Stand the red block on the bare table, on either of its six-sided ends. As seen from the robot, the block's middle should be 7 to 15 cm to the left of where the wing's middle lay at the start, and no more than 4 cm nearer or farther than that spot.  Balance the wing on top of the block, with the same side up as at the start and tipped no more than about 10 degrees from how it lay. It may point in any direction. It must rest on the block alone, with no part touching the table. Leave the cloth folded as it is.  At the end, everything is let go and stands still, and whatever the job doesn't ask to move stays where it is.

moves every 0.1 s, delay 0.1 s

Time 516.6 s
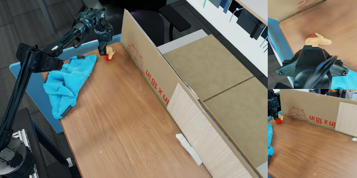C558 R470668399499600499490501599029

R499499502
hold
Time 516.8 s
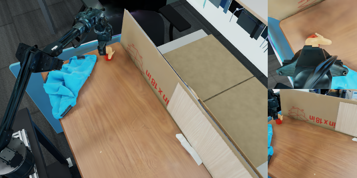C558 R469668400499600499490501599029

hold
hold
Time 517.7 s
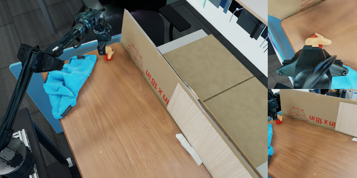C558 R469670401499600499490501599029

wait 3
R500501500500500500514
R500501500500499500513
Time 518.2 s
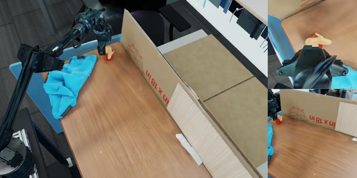C558 R469670401499600499490501599030

R499501500500499500509
hold
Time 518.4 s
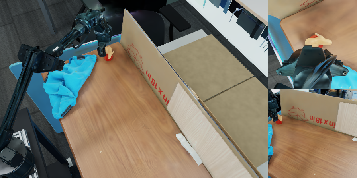C558 R469670401499600499490501599039

R500498500
hold
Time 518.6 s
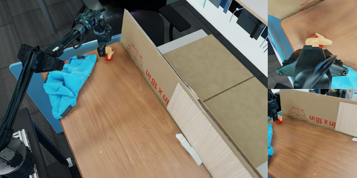C558 R469671401499600499490501599040

R500490500501500500512
R499483500500500500512
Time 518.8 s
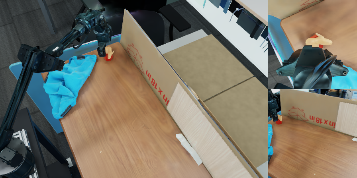C558 R469671401499600499490501599040

R497471496499500500507
R496458494
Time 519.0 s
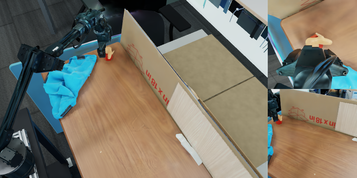C558 R469670401499600499490501599049

R493457485
R490464475
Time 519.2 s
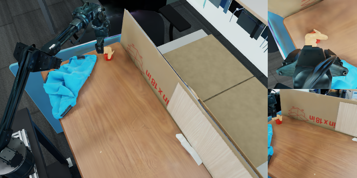C558 R467661400499600499489501599050

R489474472
R491481476
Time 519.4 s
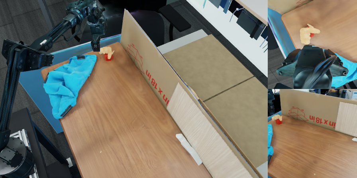C558 R465655395498600499489501599050

R495489485
R499495493
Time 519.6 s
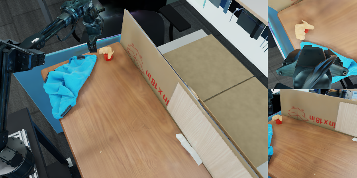C558 R463652391499600499489501599050

R500499498
hold
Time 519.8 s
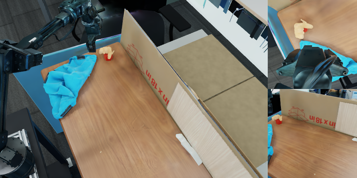C558 R463651391499600499489501599050

R501500498
hold
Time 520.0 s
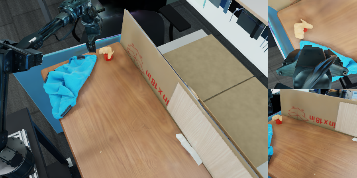C558 R463651391499600499489501599050

hold
hold
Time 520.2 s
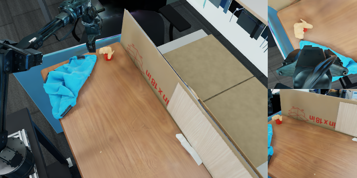C558 R463651391499600499489501599050

hold
hold
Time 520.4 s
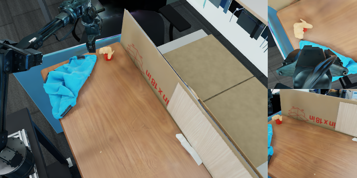C558 R463651390499600499489501599050

hold
hold
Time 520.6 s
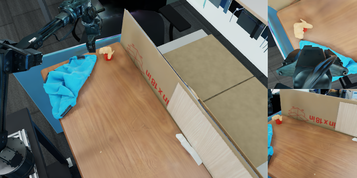C558 R463651390499600499489501599050

hold
hold
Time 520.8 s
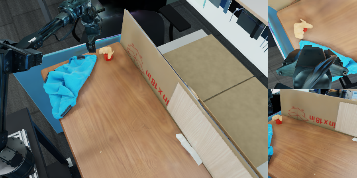C558 R463651390499600499489501599050

hold
hold
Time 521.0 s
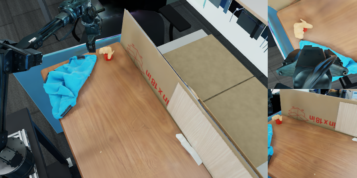C558 R463651390499600499489501599050

done
